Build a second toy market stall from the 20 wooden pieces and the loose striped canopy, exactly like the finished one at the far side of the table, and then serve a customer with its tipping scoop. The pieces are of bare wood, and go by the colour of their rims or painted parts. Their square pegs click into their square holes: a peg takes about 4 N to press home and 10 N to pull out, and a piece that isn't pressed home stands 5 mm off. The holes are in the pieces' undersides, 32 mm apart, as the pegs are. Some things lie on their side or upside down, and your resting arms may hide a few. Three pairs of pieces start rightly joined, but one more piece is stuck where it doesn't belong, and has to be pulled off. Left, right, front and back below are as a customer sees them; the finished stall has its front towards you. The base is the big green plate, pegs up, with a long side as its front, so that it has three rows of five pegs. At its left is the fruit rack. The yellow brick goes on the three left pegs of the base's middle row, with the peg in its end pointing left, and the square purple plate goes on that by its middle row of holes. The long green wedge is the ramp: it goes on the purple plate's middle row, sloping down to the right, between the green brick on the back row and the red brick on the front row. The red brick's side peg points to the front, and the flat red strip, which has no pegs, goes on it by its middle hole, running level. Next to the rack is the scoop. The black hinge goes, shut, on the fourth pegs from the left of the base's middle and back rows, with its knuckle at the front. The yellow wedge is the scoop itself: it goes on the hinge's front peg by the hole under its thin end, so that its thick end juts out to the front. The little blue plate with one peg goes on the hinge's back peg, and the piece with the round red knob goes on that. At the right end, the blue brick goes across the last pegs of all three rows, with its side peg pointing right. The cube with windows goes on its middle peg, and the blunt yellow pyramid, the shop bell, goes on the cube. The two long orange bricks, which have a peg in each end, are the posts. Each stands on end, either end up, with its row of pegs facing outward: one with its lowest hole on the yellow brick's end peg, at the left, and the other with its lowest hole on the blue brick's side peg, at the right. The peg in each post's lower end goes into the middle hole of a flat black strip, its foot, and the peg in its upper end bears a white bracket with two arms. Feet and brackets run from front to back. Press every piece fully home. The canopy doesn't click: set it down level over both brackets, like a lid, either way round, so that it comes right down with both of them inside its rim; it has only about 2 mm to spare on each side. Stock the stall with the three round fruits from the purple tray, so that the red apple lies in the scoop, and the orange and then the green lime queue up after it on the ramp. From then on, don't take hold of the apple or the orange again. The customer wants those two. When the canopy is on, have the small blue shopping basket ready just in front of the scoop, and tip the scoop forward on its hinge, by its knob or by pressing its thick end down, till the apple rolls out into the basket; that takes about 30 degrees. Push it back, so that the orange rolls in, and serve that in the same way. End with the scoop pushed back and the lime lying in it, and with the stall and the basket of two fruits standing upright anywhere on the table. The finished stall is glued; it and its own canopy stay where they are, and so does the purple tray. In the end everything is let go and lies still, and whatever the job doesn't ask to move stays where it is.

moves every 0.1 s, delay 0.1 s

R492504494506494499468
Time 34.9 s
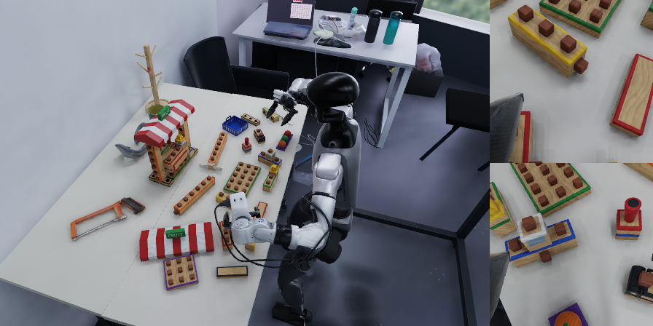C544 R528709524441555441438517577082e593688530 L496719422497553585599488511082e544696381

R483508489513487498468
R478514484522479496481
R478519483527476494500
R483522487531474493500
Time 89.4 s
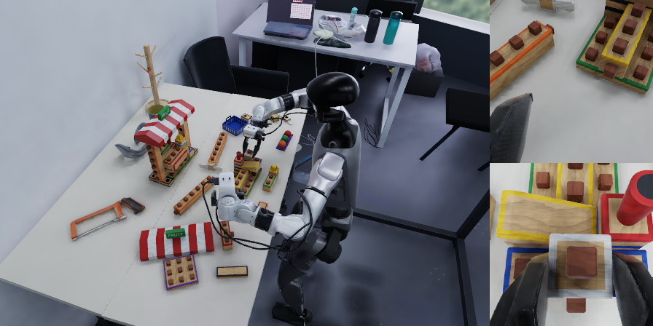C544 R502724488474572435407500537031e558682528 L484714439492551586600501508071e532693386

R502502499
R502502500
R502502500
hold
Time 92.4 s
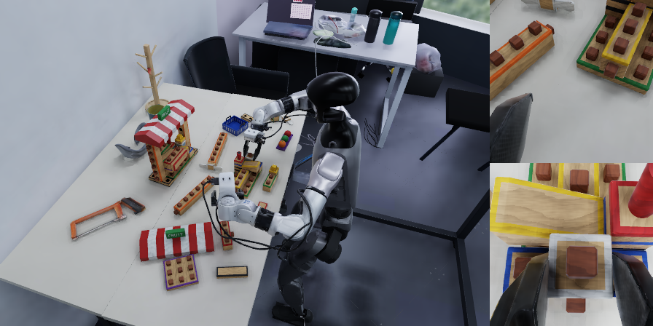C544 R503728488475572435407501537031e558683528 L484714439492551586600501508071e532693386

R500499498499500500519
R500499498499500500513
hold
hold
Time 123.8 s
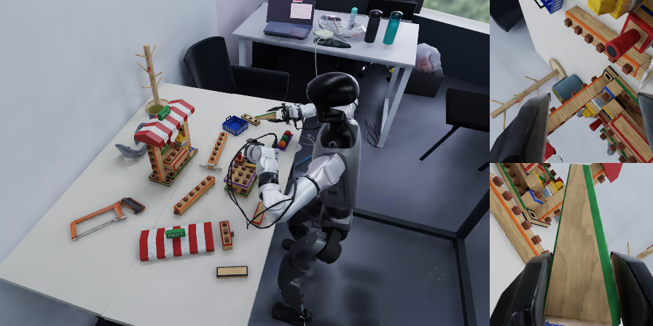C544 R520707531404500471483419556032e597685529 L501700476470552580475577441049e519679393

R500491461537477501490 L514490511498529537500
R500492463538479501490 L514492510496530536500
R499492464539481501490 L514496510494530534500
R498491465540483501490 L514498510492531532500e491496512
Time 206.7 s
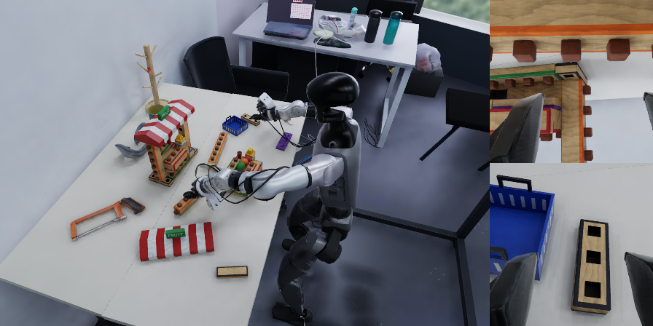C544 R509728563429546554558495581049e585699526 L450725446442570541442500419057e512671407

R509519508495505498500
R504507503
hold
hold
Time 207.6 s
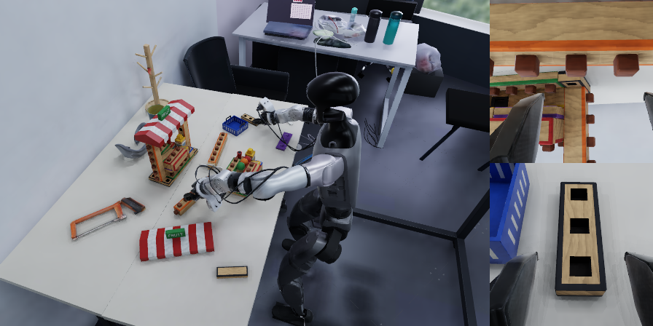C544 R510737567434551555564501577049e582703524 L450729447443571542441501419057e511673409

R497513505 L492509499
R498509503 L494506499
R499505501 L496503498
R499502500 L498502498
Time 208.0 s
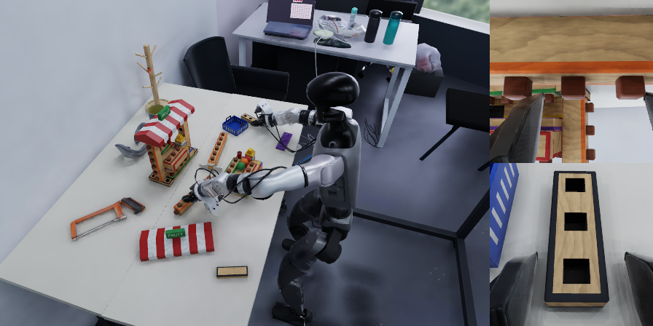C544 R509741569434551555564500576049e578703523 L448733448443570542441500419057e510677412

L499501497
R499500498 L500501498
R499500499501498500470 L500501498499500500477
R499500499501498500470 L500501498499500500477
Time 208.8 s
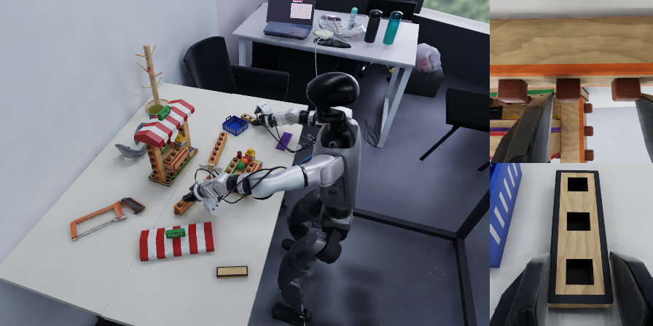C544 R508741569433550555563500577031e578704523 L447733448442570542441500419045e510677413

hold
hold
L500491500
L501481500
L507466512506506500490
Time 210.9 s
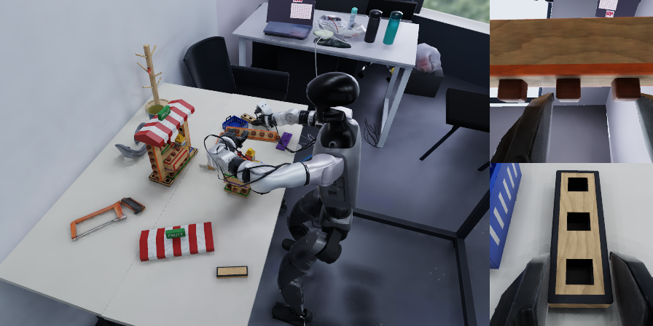C544 R508741569433550555563500577031e578703523 L496686484543514589410518540045e510669412

R501479499 L501490501504501501490
R493463489508491500490 L501490502504501501490
R484450480517482501490 L501490501504501501490
R476444469525472500490 L501491501504501500490
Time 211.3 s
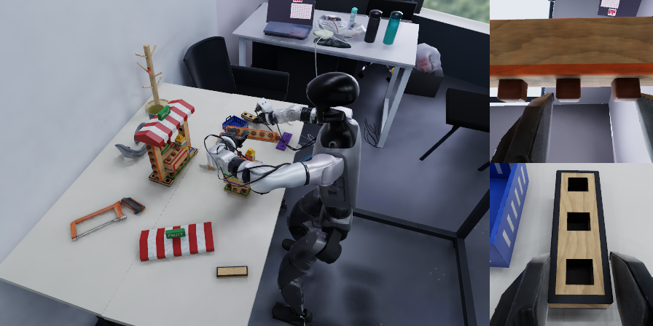C544 R508736567432550553559494581031e580701525 L496685484543513589410517541045e510669412

R473445462529468499490 L501493501
R471448459531466498490 L500496501
R472453459531466498490
R471456460531466498490
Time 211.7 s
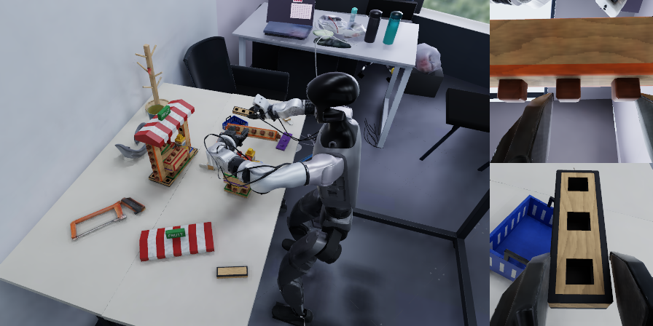C544 R500719555416538539526465590031e583694529 L496684484544510589411516542045e510669412

R472459460531466499490
R473465459531466498490
R474469460531466498490
R476473460532466498490
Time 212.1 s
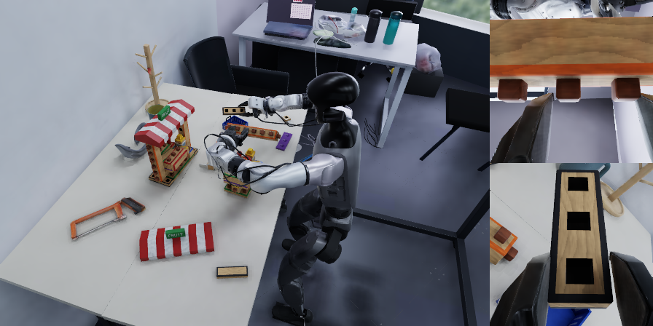C544 R490707541406531513489435575031e579686532 L496683484544510589411516542045e510669412

R478477463532467497490
R480480463532467497490
R480482463531467497490
R483486461531467496490
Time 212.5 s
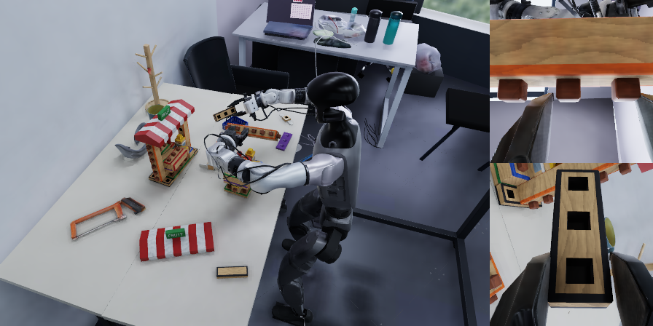C544 R481698527407534486463414536031e570682532 L496683484544510589411516542045e510669412

R484488462531467496490
R487489461531467496490
R489491461531467496490
R494492463529470496490
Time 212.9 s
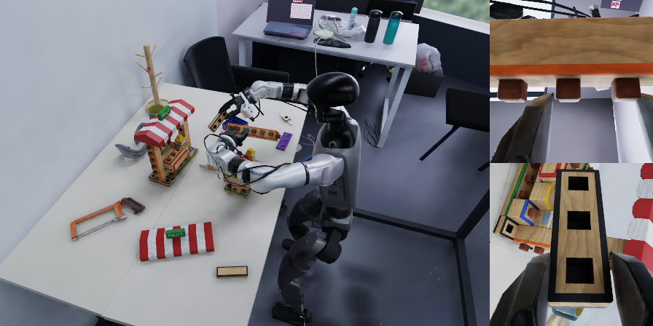C544 R474693511419547464455412486031e557677528 L496684484544510589411516542045e510669412

R496494466527472496490
R504496479517483497490
R511498490507492498490
R514495497
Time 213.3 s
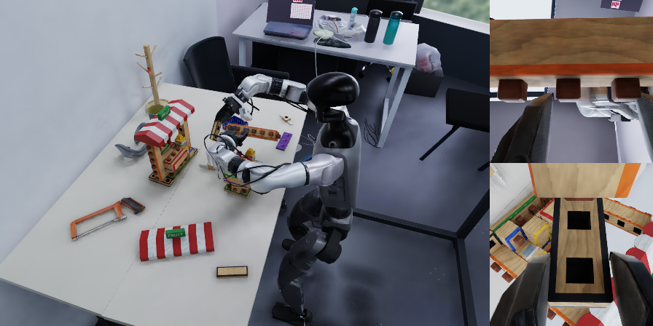C544 R473691501433562458461423450031e547671522 L496684484544510589411516542045e510669412

R513489490
R507487491498499502490
R503488494498499502490
R500490496498499502490
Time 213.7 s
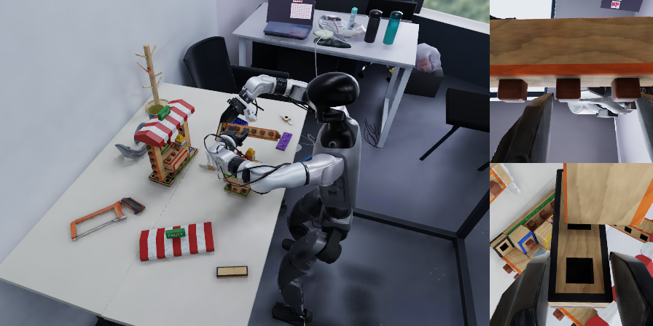C544 R477692500435563459460424448031e550672525 L496684484544510589411516542045e510669412

R500490497498499502490
R500490497498499503490
R500490497498499503490
R500491498498499502490
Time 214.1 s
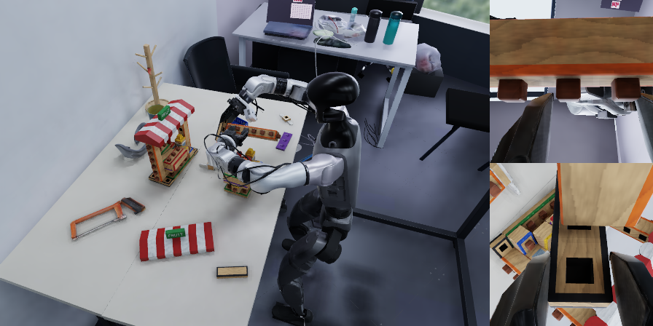C544 R477691499434563458460424448031e550672525 L496684484544510589411516542045e510669412

R500495500
R500497500
hold
hold
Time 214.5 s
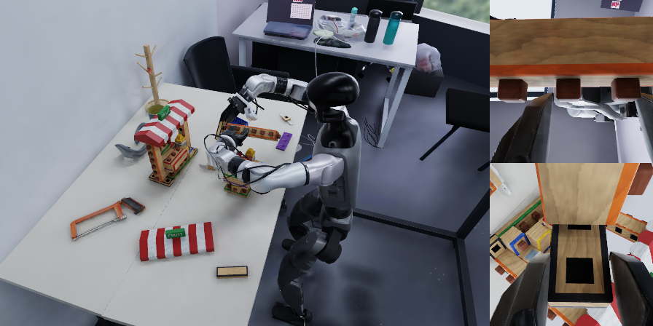C544 R477690499434561456462423449031e551672525 L496684484544510589411516542045e510669412

hold
R502500500501500499490
R504500500
R505499499502500499490
R504499497
R503501498
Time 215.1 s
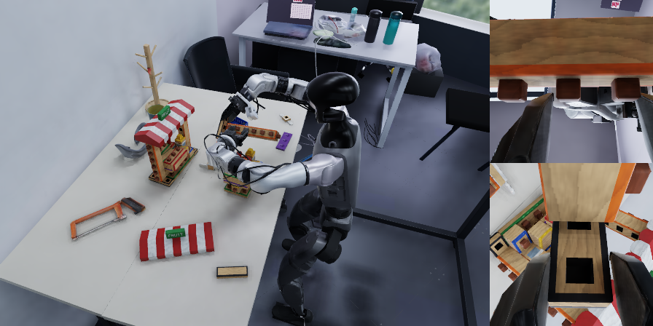C544 R478689499434562458461424448031e551671526 L496684484544510589411516542045e510669412

R501501499
R501502499
R501503499
R501502499
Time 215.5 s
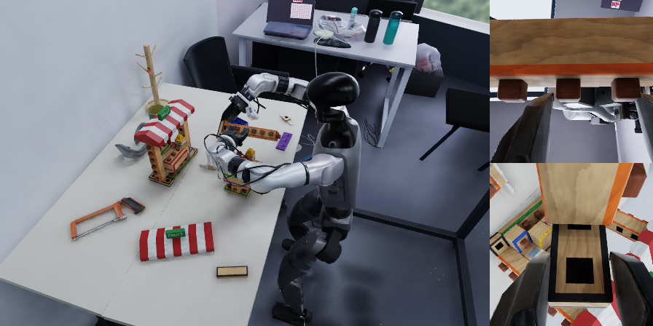C544 R478689499434562458461424448031e552671526 L496684484544510589411516542045e510669412

hold
hold
hold
R501501500
R502500500
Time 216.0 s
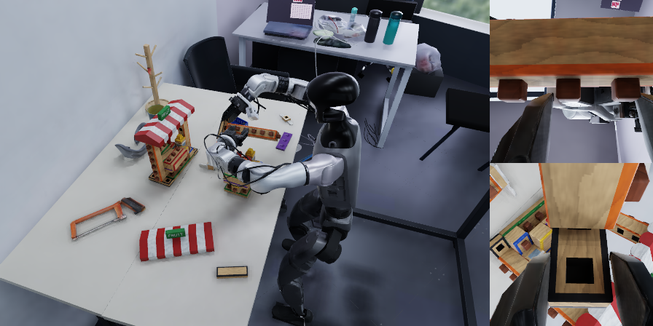C544 R479689498434563458461424448031e552671526 L496684484544510589411516542045e510669412

R503500499
R503499499
R503499498
R503499498
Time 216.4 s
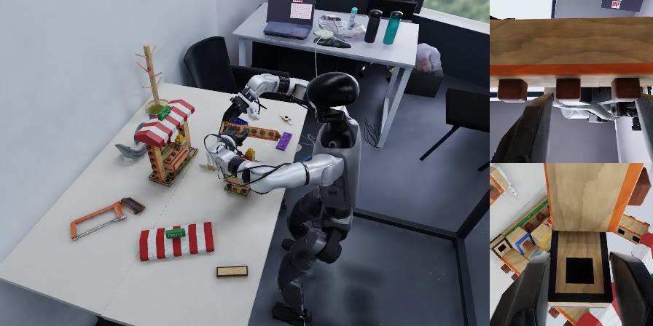C544 R479689498434563458461424448031e552672527 L496684484544510589411516543045e510669412

R502499498
R501499498
R500499498
R500499498
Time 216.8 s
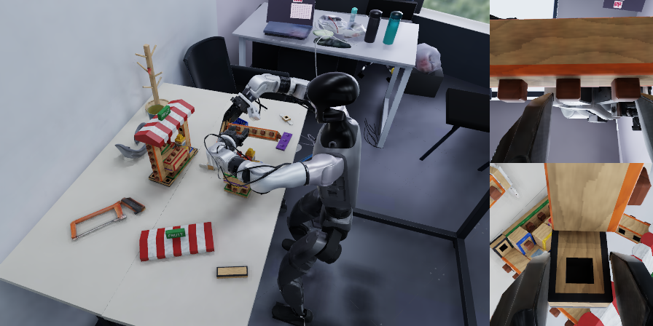C544 R480689498434563459460424448031e553672527 L496683484545510589411516543045e510669412

R500499498
R500499498
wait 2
R499498499
R499498499
R499498499
hold
R499499500
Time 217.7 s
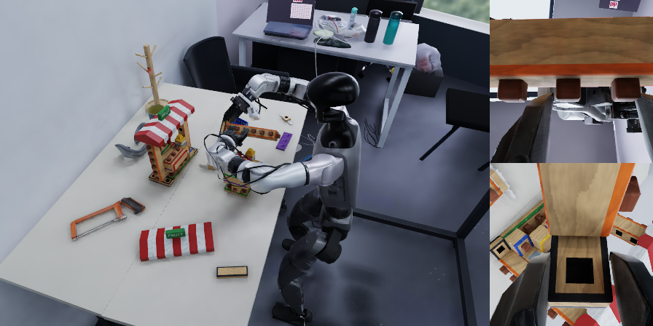C544 R480689498435563457461424448031e553671527 L496684484543510590410516542045e510669412

hold
hold
hold
hold
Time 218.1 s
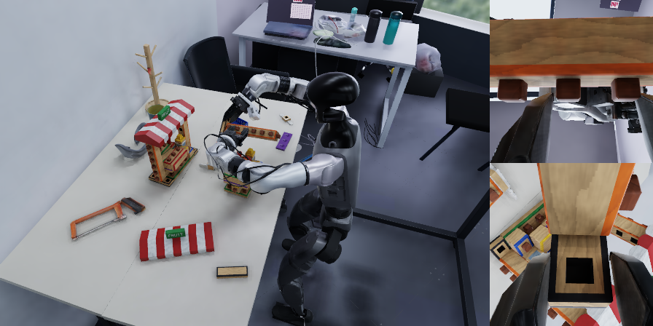C544 R480689498435563458461424448031e553671527 L496684484544510589411516542045e510669412

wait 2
R503500497500498500490 L499500500500499500490
R505500493500497500490 L497500500499498500490
R508500490499495500490 L494500500499496501490
R510500488499494500490 L491500501500495501490
R509500488499494500490 L490500501500495501490
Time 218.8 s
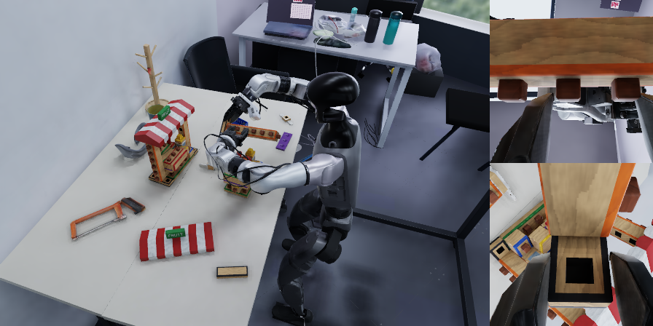C544 R480688497435563457461424448031e553671527 L496683484544510589411516542045e511669412

R508500488499494500490 L489500502500494502490
R506501490500495500490 L491500501500495501490
R506501490500495500490 L491500502500495502490
R506501490500495500490 L491500502500495502490
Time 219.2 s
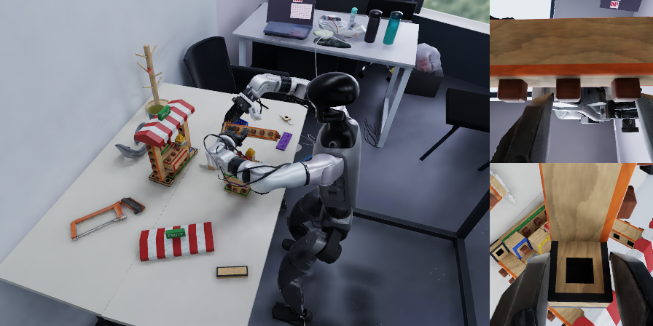C544 R481688496435563457461424448031e554671527 L496683483544510589411516542045e510669412

R506501490499495500490 L491501502500495501490
R505501490499495500490 L490501502500495501490
R505501490499495500490 L490501502500494501490
R505501490500495500490 L490501501500494502490
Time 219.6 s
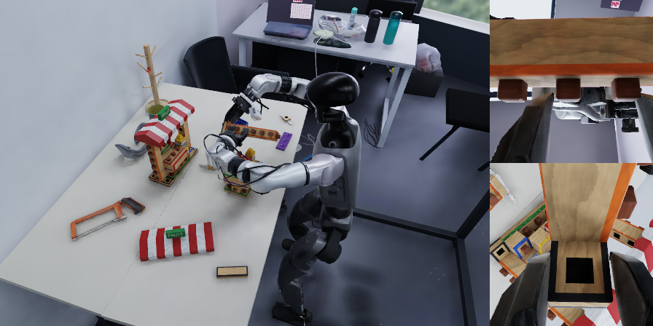C544 R481688497435563457461424448031e554671527 L496683483544510589411516542045e510669412

R505501490500494500490 L491500501500494502490
R505501490499495500490 L490500502500494501490
R505501490499495500490 L490501502500495501490
R505501490499495500490 L490501502500495501490
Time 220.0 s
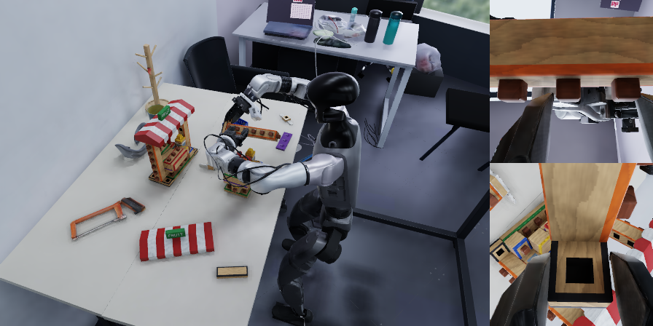C544 R481688496435562457461424448031e554671527 L496683483544510589411516542045e511669412

R505501490500495500490 L490500502500495501490
R505501490500494500490 L490500502500494501490
R505501490500494500490 L490500502500494502490
R502501497500498500490 L496500501500498501490
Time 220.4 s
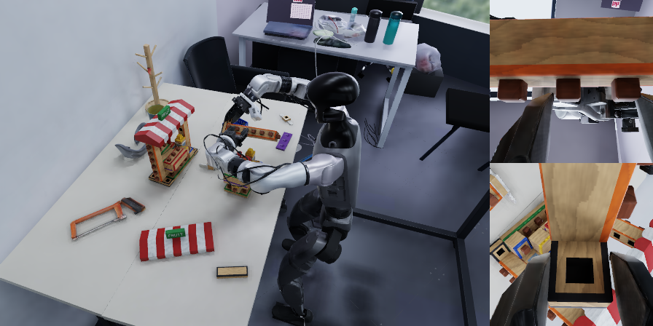C544 R481688497435562457461424448031e554671527 L496683483544510589411516542045e510669412

R499501503501501500490 L502500499500501500490
R499501502501501500519
R500501502501501500519
R500501502501501500514
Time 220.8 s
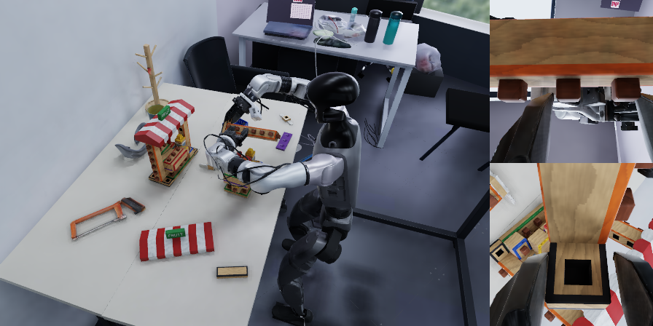C544 R481688496435562457462424448042e554671527 L496683483544510589411516542045e510669412

R500502503
R500502503
R500502503
R501502503
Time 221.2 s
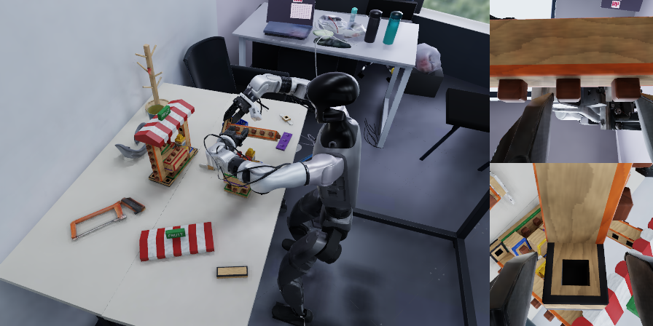C544 R481688496435562457462424448049e554671527 L496683483544510589411516542045e510669412

R501501503
R501501502
R503499503
R506496504
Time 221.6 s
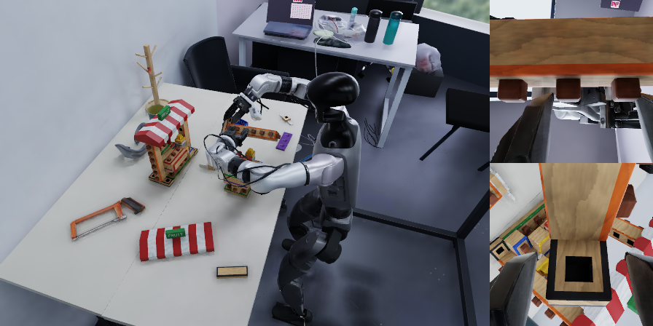C544 R481688497434562458462424447049e554671528 L496683483544510589411516542045e510669412

R511490507
R516486507
R517485507
R516486506
